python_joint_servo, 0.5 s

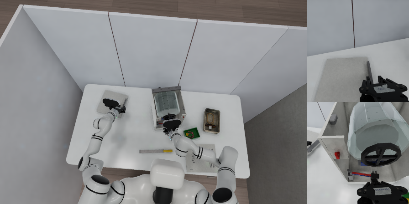R joints 46 106 -140 -100 15 76 67, 395 -46 110, 55 16 -82, 27 -96 0, 0. L joints -25 -106 -91 -65 -37 46 188, 514 286 72, 63 -10 -77, -17 -99 0, 27. Camera 34 44 1269, 41 2 -91, 9 -100 2
right.servo_j([0.810, 1.847, -2.448, -1.743, 0.266, 1.318, 1.177])
right.gripper.move(0.000)
left.servo_j([-0.444, -1.847, -1.580, -1.142, -0.638, 0.795, 3.288])
left.gripper.move(0.027)

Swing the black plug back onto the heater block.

right.servo_j([0.843, 1.866, -2.421, -1.693, 0.286, 1.336, 1.182])
left.gripper.move(0.026)
